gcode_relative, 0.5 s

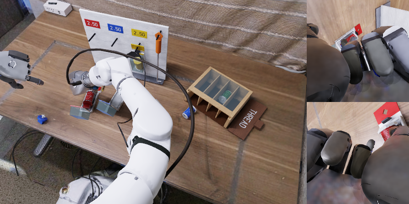R 562 135 65, 44 8 -90, 17 -99 0, 35, tips -15 -144 236, -12 -183 235, 4 -138 136, 28 -137 128, 37 -151 114. L 448 290 186, 29 23 -93, 59 -81 -2, 48, tips -59 140 223, -57 196 224, -24 140 125, -1 144 121, 16 150 113. Camera 84 -330 901, 52 18 -84, 33 -94 0

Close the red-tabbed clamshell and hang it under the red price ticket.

T1 G91 G1 X11.0 Y-57.6 Z23.7 A0.0 B-0.2 C-4.5 S42.6
T1 M100 (thumb) -0.8 2.4 0.7
T1 M100 (index) -1.2 -3.0 1.0
T2 G91 G1 X-4.5 Y-40.2 Z17.3 A8.5 B-4.8 C-3.2 S64.6
T2 M100 (thumb) -2.7 -6.2 0.5
T2 M100 (index) -3.4 8.1 0.3
